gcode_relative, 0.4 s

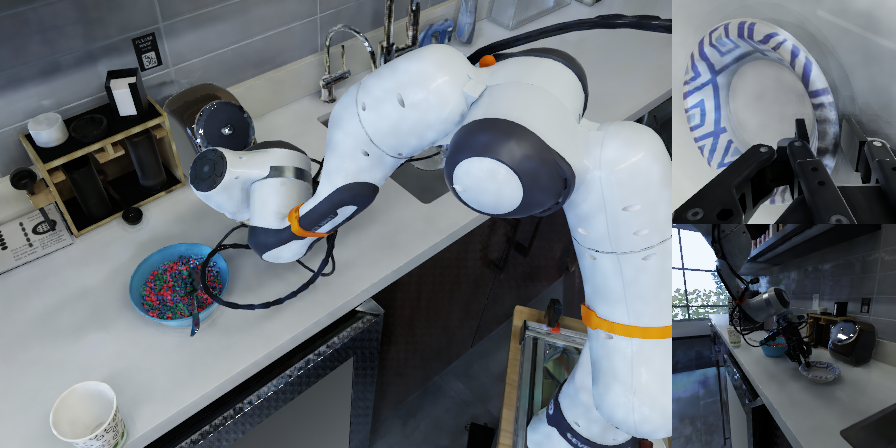R 587 -232 192, -11 -51 -85, 18 83 -53, 30. Camera 257 466 1022, 21 -65 -73, -95 -31 0

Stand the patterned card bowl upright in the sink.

G91 G1 X-0.4 Y0.0 Z0.1 A0.0 B0.0 C0.0 S13.9
